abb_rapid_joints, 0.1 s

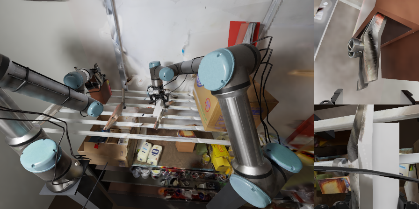R joints 122 -52 79 -104 -91 41, 485 -7 44, -17 -13 -98, 14 98 -15, 66. L joints 57 -87 142 -211 -48 -29, 564 473 282, 93 21 -30, -28 94 -22, 87. Camera -253 2 679, 76 2 -65, 2 -100 -1
T_ROB_R: MoveAbsJ [121.9,-52.0,78.5,-103.8,-90.9,40.9], vmax, fine, tool0;
T_ROB_R: g_MoveTo 66.2;
T_ROB_L: MoveAbsJ [57.5,-87.2,141.6,-210.6,-47.5,-29.4], vmax, fine, tool0;
T_ROB_L: g_MoveTo 87.0;

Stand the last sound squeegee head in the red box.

T_ROB_R: MoveAbsJ [121.3,-54.7,79.5,-106.2,-92.7,39.7], vmax, fine, tool0;
T_ROB_R: g_MoveTo 25.6;
T_ROB_L: g_MoveTo 87.4;
